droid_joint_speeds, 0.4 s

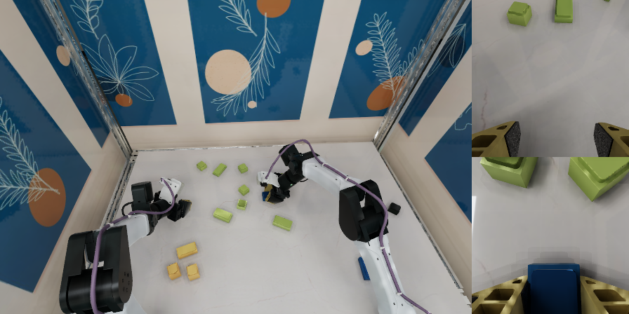R joints 20 144 122 -54 -33 -66, 470 -38 14, -1 58 -81, 100 1 -1, 31. L joints 8 100 49 8 31 26, 431 282 65, 69 -42 -59, -51 -86 2, 54. Camera -56 76 814, 68 0 -74, -2 -100 -3

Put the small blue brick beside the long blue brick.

[-0.01, -0.06, 0.19, -0.24, 0.00, 0.00, 1.00, 0.34, -0.31, -0.29, -0.20, 0.26, 0.30, 0.40]
